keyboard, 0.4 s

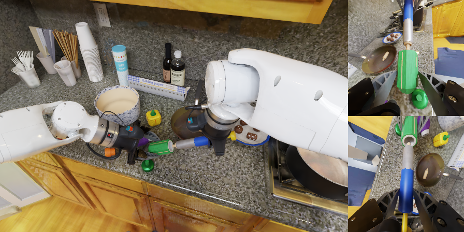R 110 490 371, 1 96 29, -2 -29 96, 27. L -60 574 396, 78 62 10, -5 23 -97, 49. Camera 668, 0 72 69, 100 0 0

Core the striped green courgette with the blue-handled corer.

R> d5 r3 s1 x27 L> x42
